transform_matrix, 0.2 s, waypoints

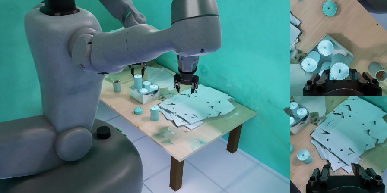R 394 -187 193, 35 36 -87, 71 -70 0, 46. L 401 168 126, 13 13 -98, -71 70 0, 40. Camera -324 -901 755, 51 70 -50, 81 -59 -1
right matrix: 0.607 0.712 0.353 0.394 0.616 -0.703 0.356 -0.187 0.501 0.001 -0.865 0.193; gripper: 0.046
left matrix: -0.692 -0.711 0.126 0.401 -0.698 0.704 0.133 0.168 -0.183 0.004 -0.983 0.126; gripper: 0.040

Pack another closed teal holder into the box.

right matrix: 0.607 0.712 0.354 0.394 0.617 -0.703 0.355 -0.187 0.502 0.003 -0.865 0.193; gripper: 0.045
left matrix: -0.695 -0.709 0.120 0.398 -0.696 0.705 0.135 0.169 -0.180 0.010 -0.984 0.102; gripper: 0.000
